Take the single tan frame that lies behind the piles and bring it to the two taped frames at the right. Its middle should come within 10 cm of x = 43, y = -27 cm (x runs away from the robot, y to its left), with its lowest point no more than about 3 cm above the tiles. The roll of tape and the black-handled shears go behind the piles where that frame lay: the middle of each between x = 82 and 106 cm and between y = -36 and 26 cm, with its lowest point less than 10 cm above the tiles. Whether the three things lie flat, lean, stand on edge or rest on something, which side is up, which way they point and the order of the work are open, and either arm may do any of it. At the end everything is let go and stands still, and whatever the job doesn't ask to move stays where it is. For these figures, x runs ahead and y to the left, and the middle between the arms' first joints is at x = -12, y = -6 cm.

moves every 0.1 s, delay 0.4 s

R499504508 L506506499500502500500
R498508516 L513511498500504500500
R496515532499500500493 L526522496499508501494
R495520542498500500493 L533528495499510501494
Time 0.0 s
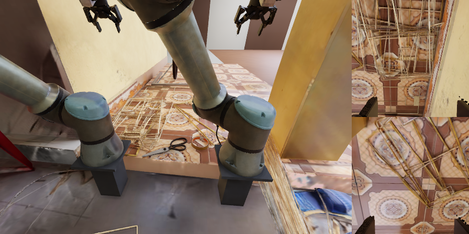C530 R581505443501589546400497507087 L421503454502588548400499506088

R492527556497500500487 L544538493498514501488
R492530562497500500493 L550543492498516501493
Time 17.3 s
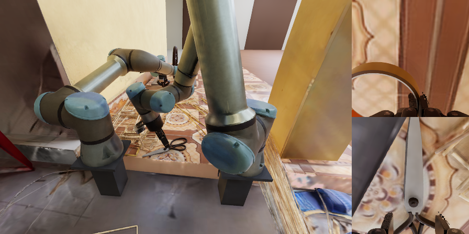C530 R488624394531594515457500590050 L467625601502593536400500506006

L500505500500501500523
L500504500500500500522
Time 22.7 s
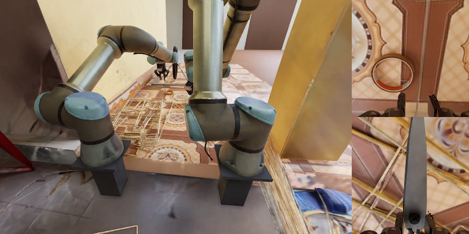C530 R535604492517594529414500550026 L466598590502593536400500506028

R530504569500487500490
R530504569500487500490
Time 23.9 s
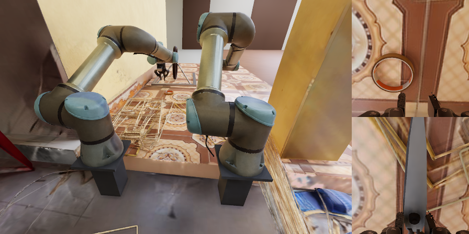C530 R566607570501594534400500504026 L466598590502593536400500506028

R506536523
R503540519
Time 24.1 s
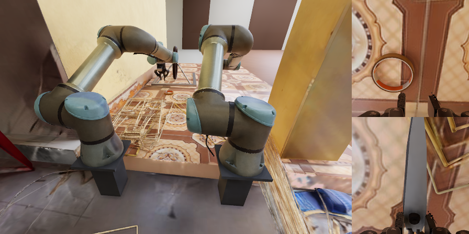C530 R571609581498594534400500496026 L466598590502593536400500506028

R501537512
R501530511
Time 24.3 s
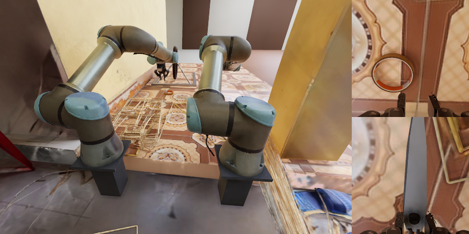C530 R573613588497594534400500492026 L466598590502593536400500506028

R500520505
R500515503
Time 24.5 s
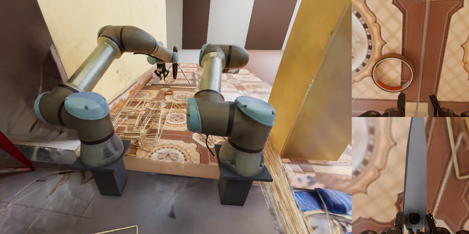C530 R575620593497594534400500492026 L466598590502593536400500506028

R499508500500500501524
R500505500500500500524
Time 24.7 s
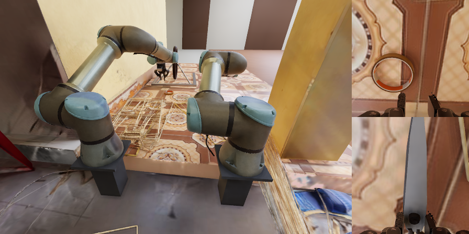C530 R575626595497594534400500492026 L466598590502593536400500506028

R500501500500500500524
R501501500500500500516
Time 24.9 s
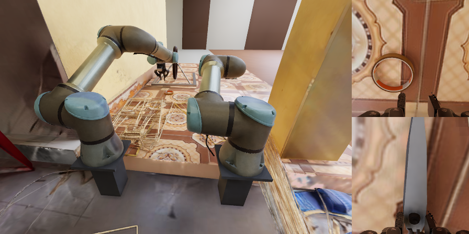C530 R575629596497594534400500492026 L466598590502593536400500506028

hold
hold
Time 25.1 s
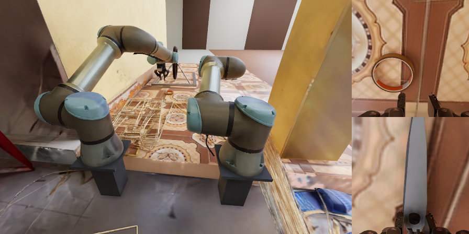C530 R575631596497594534400500492029 L466598590502593536400500506028

hold
hold
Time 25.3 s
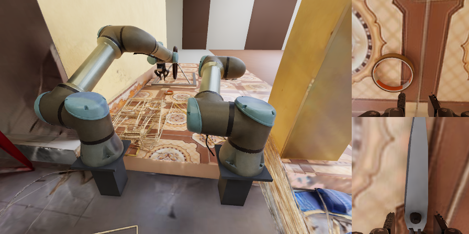C530 R575631596497594534400500492048 L466598590502593536400500506028

R500492499
R500483499
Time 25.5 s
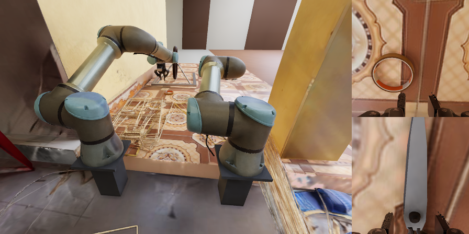C530 R575631596497594534400499492049 L466598590502593536400500506028

R500465497
R500454495
R499443486
R498440479
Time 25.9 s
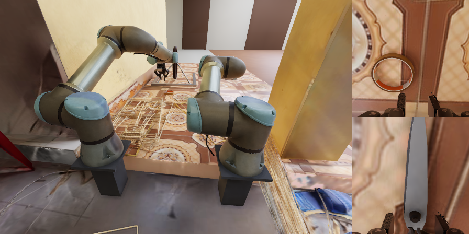C530 R575630596497594534400499492049 L466598590502593536400500506028

R498445475
R499453476
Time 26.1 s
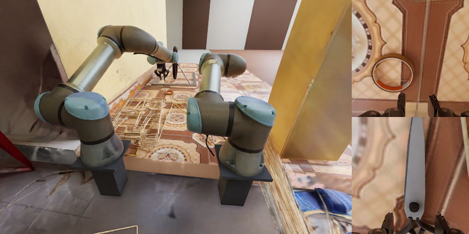C530 R575623595497594534400499492049 L466598590502593536400500506028

R499468481
R499475486
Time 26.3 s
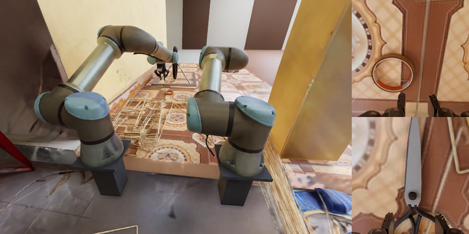C530 R574614593496594533400499492049 L466598590502593536400500506028

R499488494
R500494498
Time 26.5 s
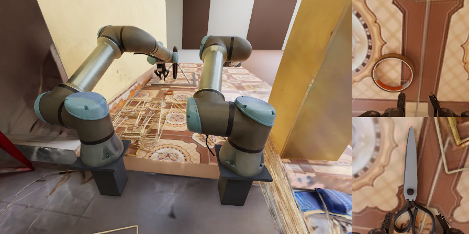C530 R574604588496594533400499492049 L466598590502593536400500506028

hold
hold
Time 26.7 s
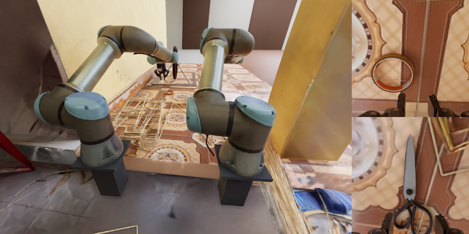C530 R574598585496594533400499492049 L466598590502593536400500506028

hold
hold
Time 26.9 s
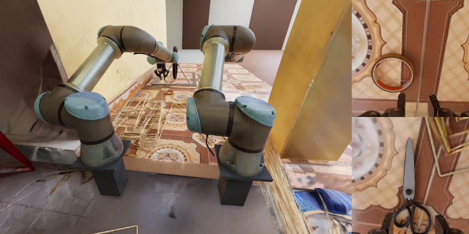C530 R574596583496594533400499492049 L466598590502593536400500506028

hold
hold
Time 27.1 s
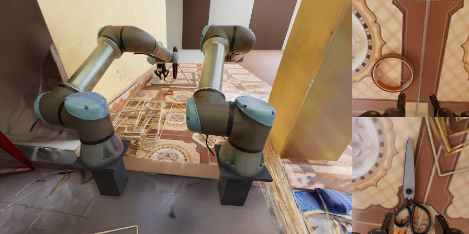C530 R574596583497594534400499492049 L466598590502593536400500506028

hold
hold
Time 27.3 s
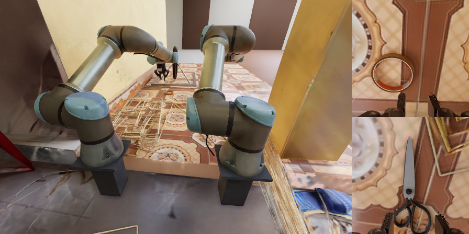C530 R574596583497594534400499492049 L466598590502593536400500506028

hold
hold
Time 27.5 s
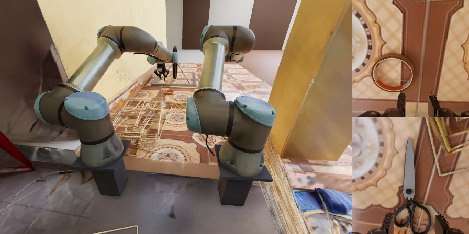C530 R574596583497594534400499492049 L466598590502593536400500506028

hold
hold
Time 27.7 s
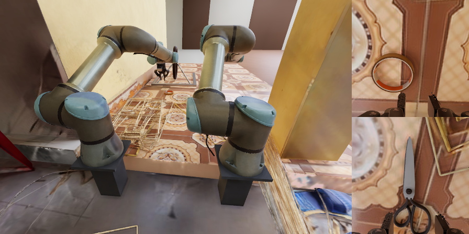C530 R574596584497594534400499492049 L466598590502593536400500506028

hold
hold
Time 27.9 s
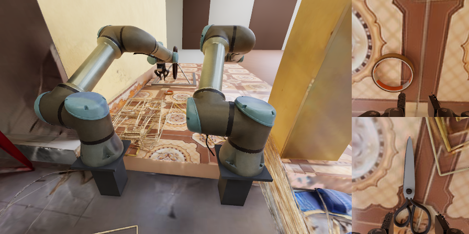C530 R574596584497594534400499492049 L466598590502593536400500506028

done
